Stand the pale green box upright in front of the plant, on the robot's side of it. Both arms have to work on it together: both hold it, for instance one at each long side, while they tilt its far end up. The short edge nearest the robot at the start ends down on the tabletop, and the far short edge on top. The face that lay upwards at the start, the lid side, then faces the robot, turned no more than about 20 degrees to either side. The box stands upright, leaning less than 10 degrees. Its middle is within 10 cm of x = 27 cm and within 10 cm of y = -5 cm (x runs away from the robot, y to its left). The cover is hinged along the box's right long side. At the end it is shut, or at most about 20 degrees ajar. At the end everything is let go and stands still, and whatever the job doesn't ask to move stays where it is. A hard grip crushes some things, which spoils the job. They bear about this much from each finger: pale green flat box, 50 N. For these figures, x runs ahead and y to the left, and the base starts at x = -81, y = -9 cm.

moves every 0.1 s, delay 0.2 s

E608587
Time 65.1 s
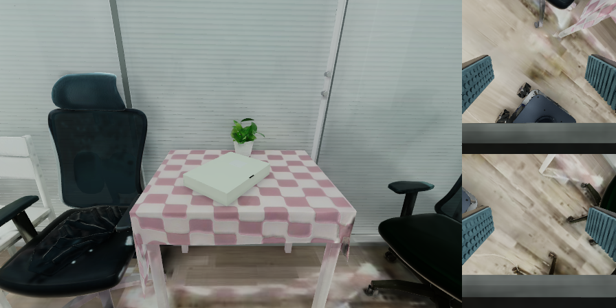C523 R623579315500595532575479563085 L377580313500595532575479563086 E503525

E608587
R500499502 E561541
E514507
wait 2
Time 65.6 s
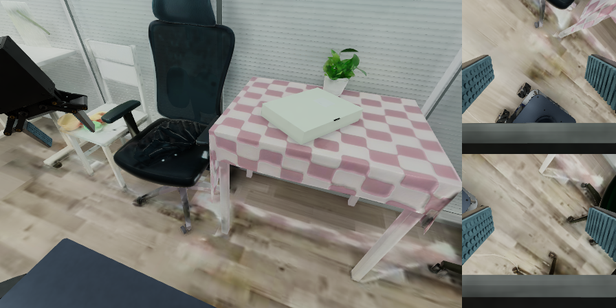C540 R639572266511595530593479532085 L409572354511595530593479531086 E521540

B505499499
B510499498
B515498497
B518497497
B519497497
B519496497
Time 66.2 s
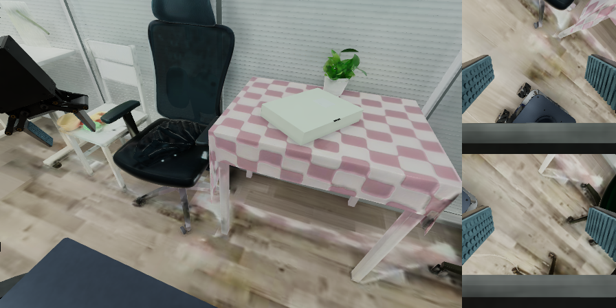C540 R639572266511595530593479531085 L409572354512595530593479531086 E521540

B519497497
B519496497
B519497497
B518496497
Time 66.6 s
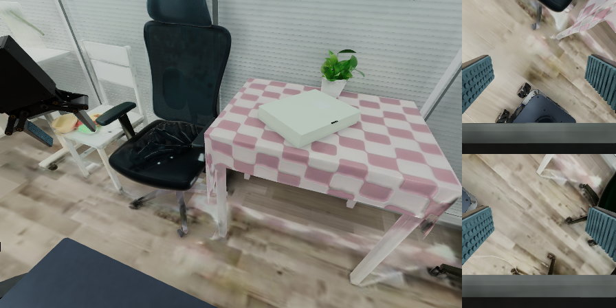C540 R641573261511595530593479531085 L412574350512595530593479531086 E521540

B518497497
B518496497
B519497497
B519497497
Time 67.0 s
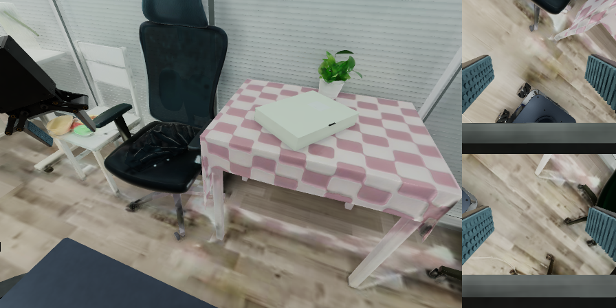C541 R646575264511595529593479531085 L417576354512595530593479530086 E521540

B519497497
B519496497
B519496497
B519496496
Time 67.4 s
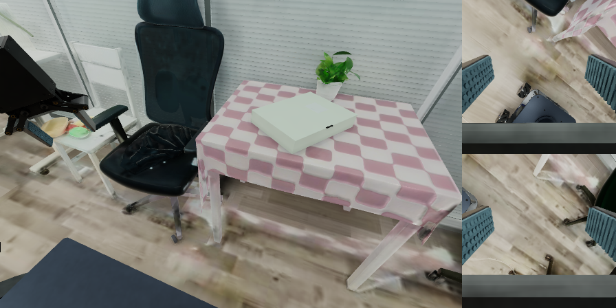C539 R643571264511595529593479531085 L414572355512595530593479530086 E521540

B519497497
B519497497
B518497497
B518496497
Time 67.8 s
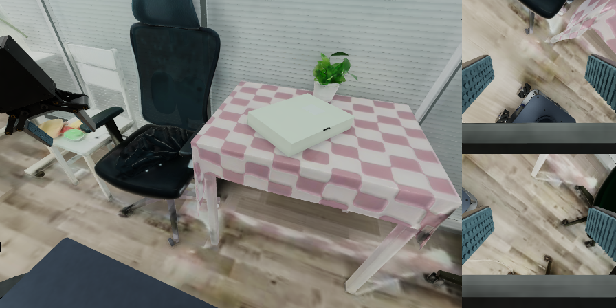C540 R640574265511595530593479531085 L410574354512595530593479531086 E521540

B518496497
B519496496
B519497496
B519497497
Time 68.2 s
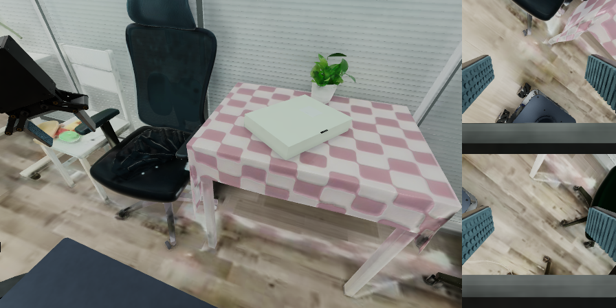C540 R638572260511595529593479531085 L408573350512595530593479530086 E521540

B519497497
B519497497
B519496497
B519496497
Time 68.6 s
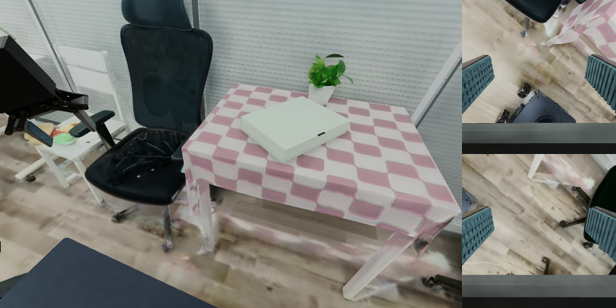C540 R643577259511595529593479531085 L414578348512595530593479530086 E521540

B519496497
B519497497
B518497497
B518497497
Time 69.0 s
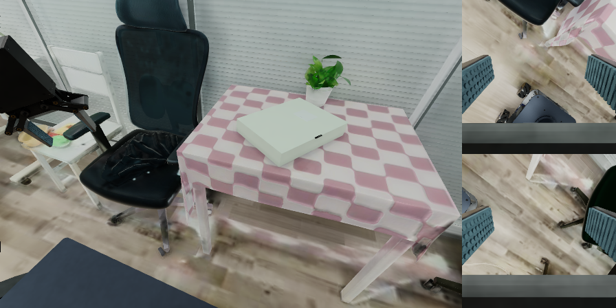C540 R643571259511595530593479531085 L414572348512595530593479531086 E521540

B518497497
B519496497
B519496497
B519496496
